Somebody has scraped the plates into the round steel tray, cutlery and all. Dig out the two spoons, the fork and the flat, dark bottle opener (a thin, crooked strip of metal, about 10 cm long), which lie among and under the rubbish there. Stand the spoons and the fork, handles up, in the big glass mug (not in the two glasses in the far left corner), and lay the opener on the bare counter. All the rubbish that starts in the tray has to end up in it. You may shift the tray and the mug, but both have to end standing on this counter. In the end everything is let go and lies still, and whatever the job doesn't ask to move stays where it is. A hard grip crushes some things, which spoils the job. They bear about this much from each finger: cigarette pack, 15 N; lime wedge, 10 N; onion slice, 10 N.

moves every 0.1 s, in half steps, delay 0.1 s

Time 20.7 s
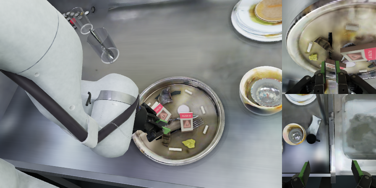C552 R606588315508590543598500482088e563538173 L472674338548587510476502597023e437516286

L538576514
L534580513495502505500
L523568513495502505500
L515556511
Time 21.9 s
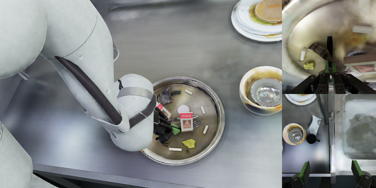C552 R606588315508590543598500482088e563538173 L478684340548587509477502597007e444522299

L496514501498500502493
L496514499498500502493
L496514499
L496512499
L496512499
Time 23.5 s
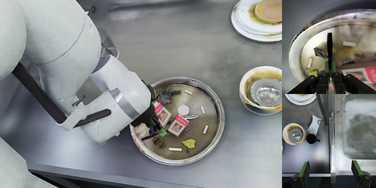C552 R606588315508590543598500482088e563538173 L467681337522597486480518596007e441519293

L456408456486498509493
L468432464495496503493
L478460466
L483476467
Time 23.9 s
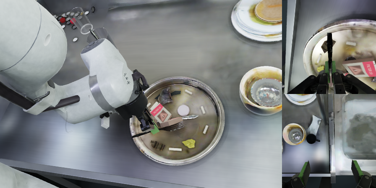C552 R606588315508590543598500482088e563538173 L462671335519596479479525595007e434515283

L483482471
L487482476
L488480484
L494478493
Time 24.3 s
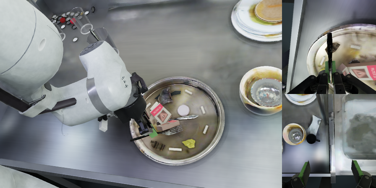C552 R606588315508590543598500482088e563538173 L461671332517596477479526594007e433514280

L498480498
L500486502
L501494504
hold
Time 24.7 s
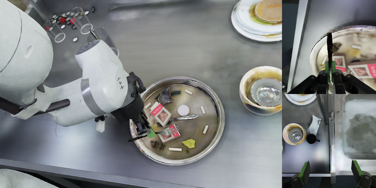C552 R606588315508590543598500482088e563538173 L460668331518596478478525594007e431513276

L501504504
L500506502
L500506502
L500506502
L500506502
L500506502
L500506502
L500506502
L495482515500506508493
L487460527501510514493
L478414552503516524493
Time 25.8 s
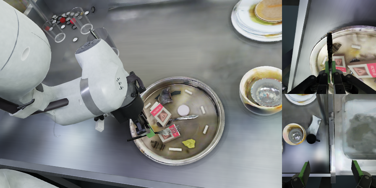C552 R606588315508590543598500482088e563538173 L459668331515596478479525595007e430513275

L471374572507520531493
L464342588512524534493
L460326590514526538493
L455328596517530539493
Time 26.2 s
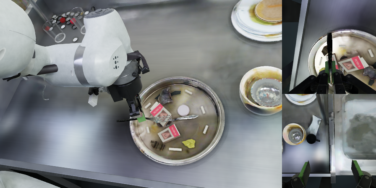C552 R606588315508590543598500482088e563538173 L455653341495598479487520597007e429512269

L452338598519532541493
L450356609519536543493
L447368616519536543493
L444386627519538543493
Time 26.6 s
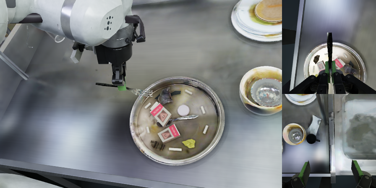C552 R606588315508590543598500482088e563538173 L446630357470595492502509600007e428512262

L442400637519540543493
L440422648519542541493
L439440654517544541493
L439462665517546539493
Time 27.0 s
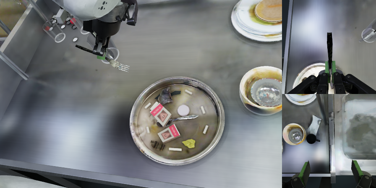C552 R606588315508590543598500482088e563538173 L434613377448584513520497598007e429512264

L443478672516546535493
L442492676515546533493
L440500677517546531493
L443504672516542527493
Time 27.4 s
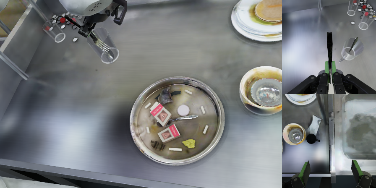C552 R606588315508590543598500482088e563538173 L423607400436569536542492590007e430513274

L447508663517538523493
L456516649511524514493
L462524637505514505493
L473550620500508500493
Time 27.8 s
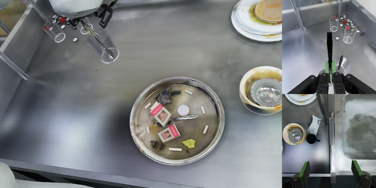C552 R606588315508590543598500482088e563538173 L412608421435556551557492581007e430516287

L481574609500506498493
L493602583500506498493
L505620562
L512626546
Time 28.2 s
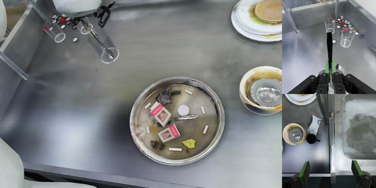C552 R606588315508590543598500482088e563538173 L407617433435555552559493581007e430521300

L516624537
L515606533
L515592532
L515574530
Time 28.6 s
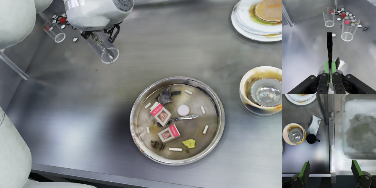C552 R606588315508590543598500482088e563538173 L407635436435555552559493581007e430527311

L516564527
L515542523
L515526521
L514514519
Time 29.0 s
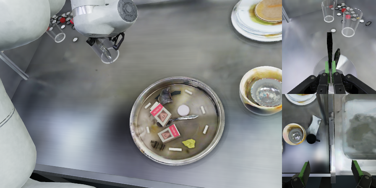C552 R606588315508590543598500482088e563538173 L407644437435555552559493581007e431531316

L514506517
L514506515
L515506513
L513508512
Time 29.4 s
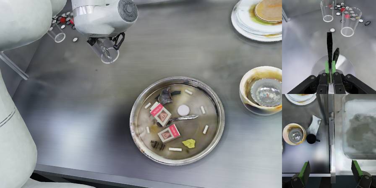C552 R606588315508590543598500482088e563538173 L408644438436556553559492580007e431532317

L508508509
L503506505
hold
hold
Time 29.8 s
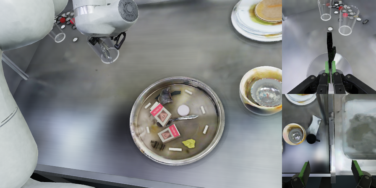C552 R606588315508590543598500482088e563538173 L409645440437556553560492579007e431533318

hold
hold
hold
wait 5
L500498498500500500520
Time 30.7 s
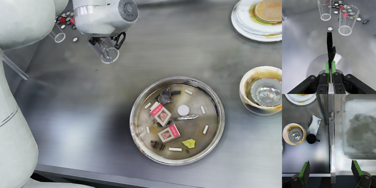C552 R606588315508590543598500482088e563538173 L409645440437556553560492580007e431533318

L500498498500500500520
L500498498500500500520
L500498498500500500510
L512480487
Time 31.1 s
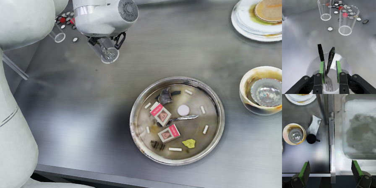C552 R606588315508590543598500482088e563538173 L409645440437556553560492580027e432533318

L524462476
L535432464497496495500
L542408448494492491500
L556400420484482481500
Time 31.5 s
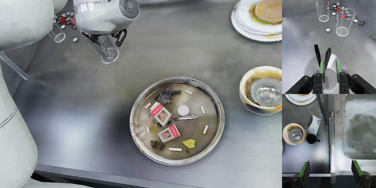C552 R606588315508590543598500482088e563538173 L412641440438557555560489579027e432531316

L566398398478476472500
L586442377474474467500
L599486364474474467500
L610534356474474465500
